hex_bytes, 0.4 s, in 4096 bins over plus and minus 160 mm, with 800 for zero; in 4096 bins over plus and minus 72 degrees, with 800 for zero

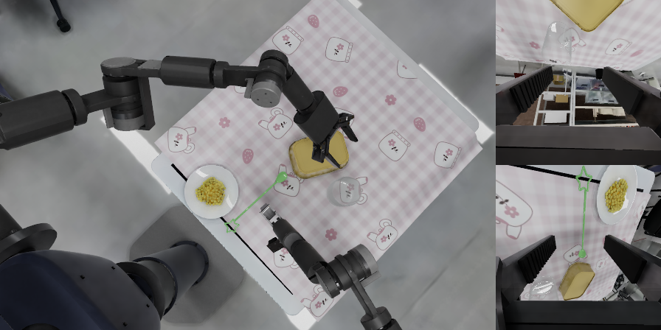R 68 1042 19, -23 90 37, -63 -43 64, 72. L 245 973 178, 58 71 -41, 58 0 82, 72. Camera 1153, 0 99 15, 100 0 0

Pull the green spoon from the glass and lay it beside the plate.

done
